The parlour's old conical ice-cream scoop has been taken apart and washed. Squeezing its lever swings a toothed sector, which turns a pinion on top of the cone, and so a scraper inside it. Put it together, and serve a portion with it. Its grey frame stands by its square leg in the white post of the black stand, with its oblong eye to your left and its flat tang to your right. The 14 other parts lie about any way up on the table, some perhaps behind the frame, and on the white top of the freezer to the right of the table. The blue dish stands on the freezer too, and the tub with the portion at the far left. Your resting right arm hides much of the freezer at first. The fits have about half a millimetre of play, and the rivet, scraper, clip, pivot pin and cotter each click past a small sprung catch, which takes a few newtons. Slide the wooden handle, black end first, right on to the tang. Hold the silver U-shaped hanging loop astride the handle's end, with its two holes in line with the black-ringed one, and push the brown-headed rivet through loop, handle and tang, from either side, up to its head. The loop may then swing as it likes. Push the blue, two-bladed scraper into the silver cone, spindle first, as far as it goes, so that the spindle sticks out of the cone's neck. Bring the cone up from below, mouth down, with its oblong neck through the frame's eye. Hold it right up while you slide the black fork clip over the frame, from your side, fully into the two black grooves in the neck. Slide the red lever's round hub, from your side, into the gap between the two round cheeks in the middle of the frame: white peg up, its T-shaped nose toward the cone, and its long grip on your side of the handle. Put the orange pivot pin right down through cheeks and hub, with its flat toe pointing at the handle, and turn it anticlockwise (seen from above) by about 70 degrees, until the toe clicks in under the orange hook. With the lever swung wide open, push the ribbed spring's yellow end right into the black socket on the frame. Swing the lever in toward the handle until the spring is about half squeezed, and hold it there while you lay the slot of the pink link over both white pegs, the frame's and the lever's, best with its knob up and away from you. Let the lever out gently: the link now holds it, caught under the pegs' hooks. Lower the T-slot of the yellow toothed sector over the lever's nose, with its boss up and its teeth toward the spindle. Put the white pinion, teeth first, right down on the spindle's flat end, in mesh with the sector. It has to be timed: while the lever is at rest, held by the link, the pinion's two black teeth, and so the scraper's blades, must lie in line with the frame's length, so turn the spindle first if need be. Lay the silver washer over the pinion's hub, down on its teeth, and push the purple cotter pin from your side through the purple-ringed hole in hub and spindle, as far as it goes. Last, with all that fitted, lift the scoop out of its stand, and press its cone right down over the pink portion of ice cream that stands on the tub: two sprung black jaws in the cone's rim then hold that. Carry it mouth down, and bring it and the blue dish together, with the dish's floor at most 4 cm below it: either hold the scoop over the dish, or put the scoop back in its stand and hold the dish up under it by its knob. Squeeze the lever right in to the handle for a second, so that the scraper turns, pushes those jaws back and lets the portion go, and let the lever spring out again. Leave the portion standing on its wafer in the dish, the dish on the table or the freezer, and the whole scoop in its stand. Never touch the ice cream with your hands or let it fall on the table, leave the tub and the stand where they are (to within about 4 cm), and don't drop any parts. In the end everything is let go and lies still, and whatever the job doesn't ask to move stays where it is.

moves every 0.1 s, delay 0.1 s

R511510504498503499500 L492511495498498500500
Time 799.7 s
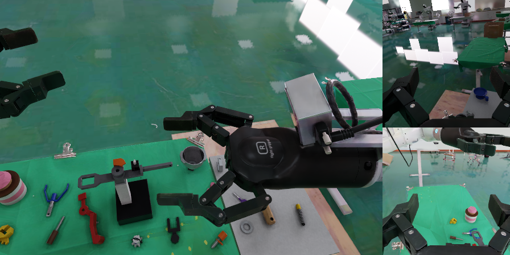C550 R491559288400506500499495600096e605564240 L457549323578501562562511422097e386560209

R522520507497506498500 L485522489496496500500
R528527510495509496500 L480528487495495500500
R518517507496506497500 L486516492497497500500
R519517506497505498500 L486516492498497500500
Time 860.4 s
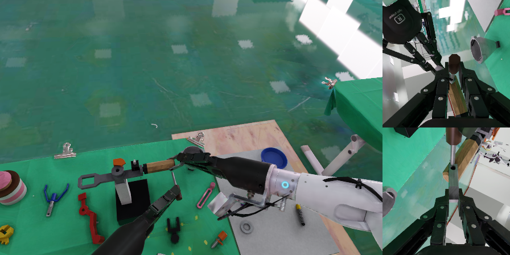C550 R501635339420539545452413490013e591577242 L500640317555524580472596490014e409588203

hold
hold
R500500500500500500506 L500500503500499500506
L500499505501498500500
L500499505
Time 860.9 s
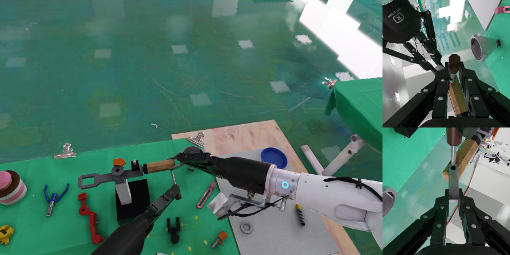C550 R501635339420539545452413490013e591577242 L500640318554524581471595491015e409588203

L499500504
L498500505
L498499506
L498500507
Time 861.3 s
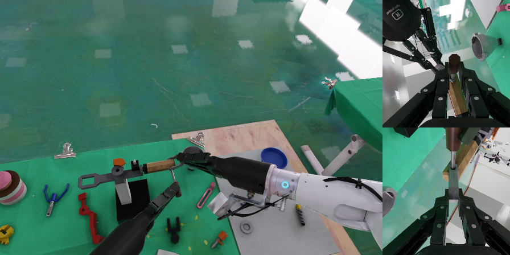C550 R501635339420539546452413490013e591577242 L500640319553524581472596490015e410588204

L498500507
L497500507
L497500507
L498500505
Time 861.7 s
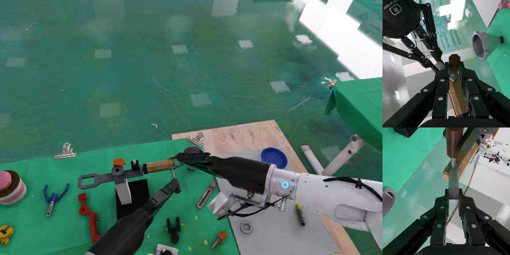C550 R501635339420539545452413490013e591577242 L499640322554524581472596490015e410587206

L499500503
hold
hold
R499500501499499499500 L498500504501502500500
R499500501499498499500 L497500506502504500500
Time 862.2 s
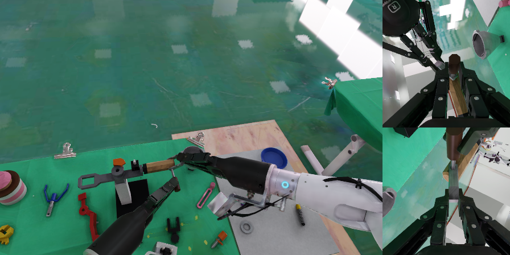C550 R501635339420539545452413490013e591577242 L499640323554524581473596490015e410587207

L496499508503503501500
L495499509
L495498509
L494498511
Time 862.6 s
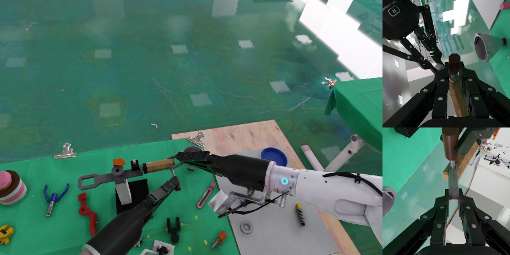C550 R501635340420540544452413490013e591576244 L500640323557522579472596493015e410584212

L492498513
L491497513
R499501497 L490497511
R499501497 L490497510
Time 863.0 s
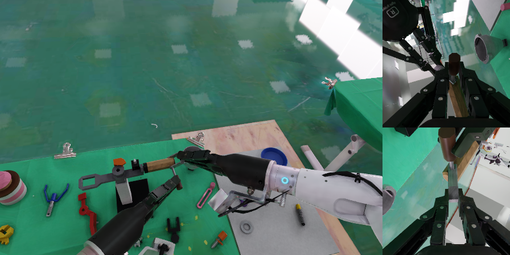C550 R501635340420540545451413490013e590576244 L500640325558522578472596494015e410583214

R499501497 L490497510
R499501496 L490497510
R499501496 L490497509
R499501496499499501506 L490497509
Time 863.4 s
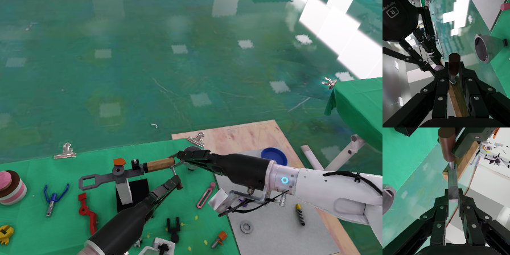C550 R501635340420540545451413490013e590576245 L500640325558522578472596494015e410583214

R499501496 L490497509
R498501496 L490497509
R499501496 L490497509
R499501496 L490497509
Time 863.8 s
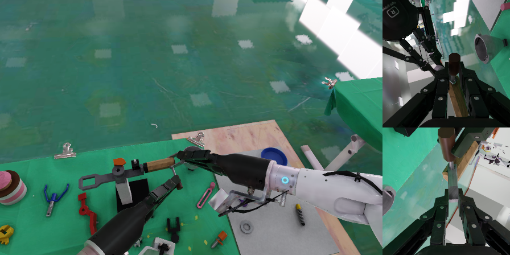C550 R501635340419539544452413490013e590576245 L500640325558522578472596494015e410583214

R498501496 L490497509
R499501496 L490497509
R499501496 L490497509
R499501496 L492497507
R499501496 L493497504500499500500
R499501496 L494498503
R499501497 L496498501
R499501497 L498499499
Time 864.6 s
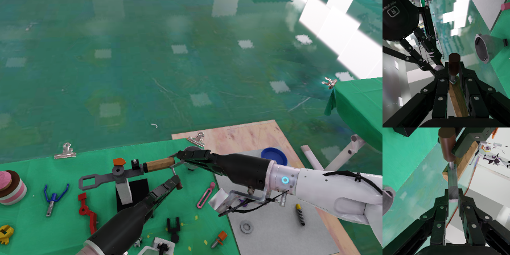C550 R501635340419539544452413490013e590576245 L500640324558522578472596494015e410583214

R499501498 L499499499500500499500
hold
hold
hold
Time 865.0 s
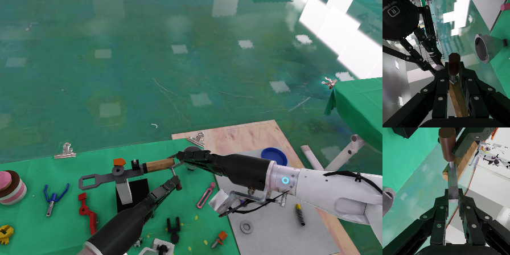C550 R501635340419539544453413490013e590576245 L500640324558522578472596494015e410583214

L499499501
L497498500
R499501499 L495497500
L494498502
L495498504
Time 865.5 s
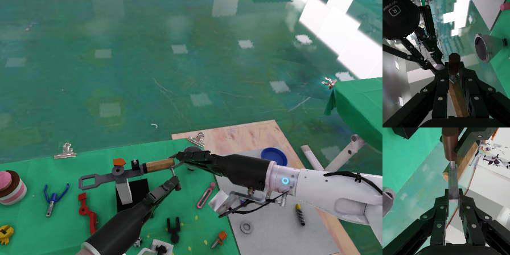C550 R501635339419539544452413490013e590576245 L499640324559522578472596494015e409583214

L495498506
L495498506
L495498507
L496499507
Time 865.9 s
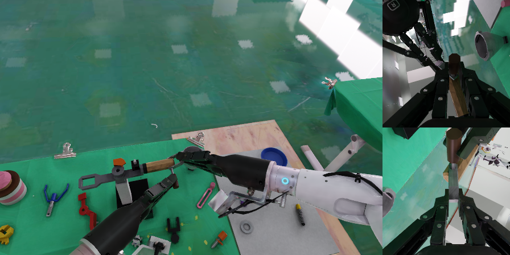C550 R501635339419539544452413490013e590576245 L498639325558522578472596494015e409582215

L497499506
L498499503
L498499502
L499499502
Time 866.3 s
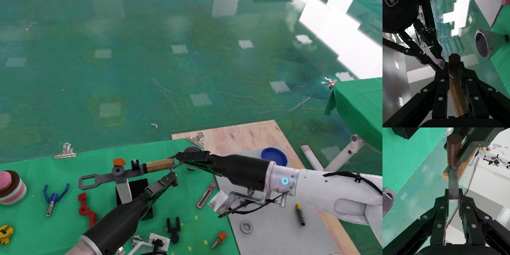C550 R501635339419539544452413490013e590576245 L498639327559522578472596494015e409581216

L499499502
L498499501
L499499501
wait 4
L498499503
L498499505
L497500506
L497500506
L498500504
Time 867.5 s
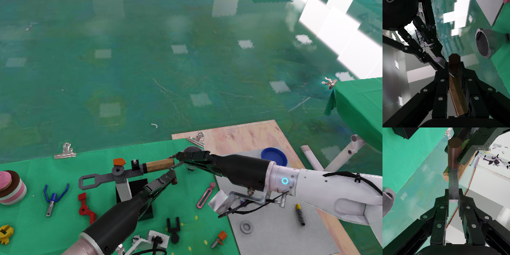C550 R501635339419539544452413490013e590576245 L497639328559522578473596494015e409581217

L499500502
hold
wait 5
R499500499500500500504 L498500503
L497499505
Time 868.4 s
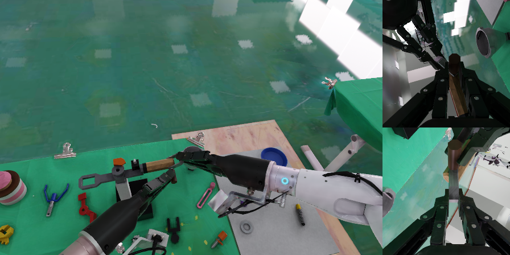C550 R501635340419539544452413490013e590576245 L497639329558522578472596494015e410581218

L497499505
L496499505
L495499506
L494498506
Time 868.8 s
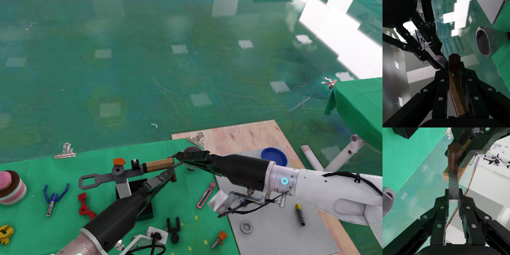C550 R501635340419539544452413490013e590576245 L497639330559522578473596494015e410580219

L494498505
L494498505
L495498505
L495499504
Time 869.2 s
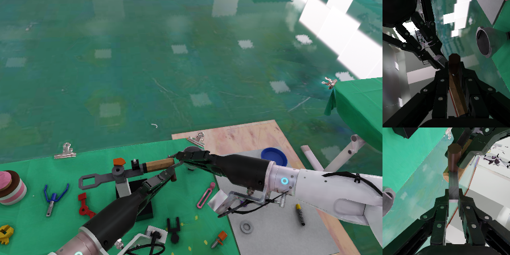C550 R501635340419539544452413490013e590576245 L497639330559522577473596494015e410580220

L494499504
L494498504
L495498504
L495499504
L494499504
L494499504
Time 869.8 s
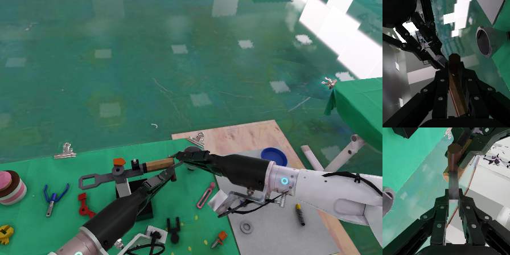C550 R501635340419539544452413490013e590576245 L497639330559522577472596494015e410580220

L495499504
L495499504
L494499504
L494499504
L495499504
R499500499500500500514 L496499503500499500490
R499500499500500500513 L497499502
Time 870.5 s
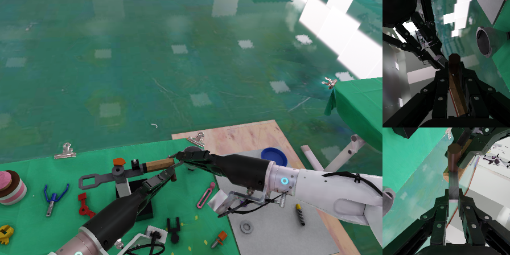C550 R501635339419539544452413490014e591576244 L497639330559522577472596494015e410580220

R513494494500500500510 L497499502
R527486492 L498499501
R524490496 L498499501
R515500495500499494500 L499500500e499496505
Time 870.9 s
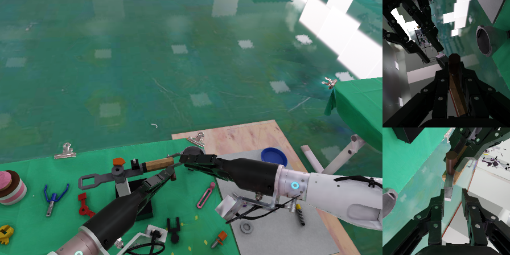C550 R504633335418539542453412490025e594575242 L496639330559522578472596494015e410580220

R509505491500496489500 L501500498500501500490e500496506
R509512490501494484500 L500500499500501500514
R507516491502493482500 L500500499500501500514
R505519489502492482540 L497499493500500500511
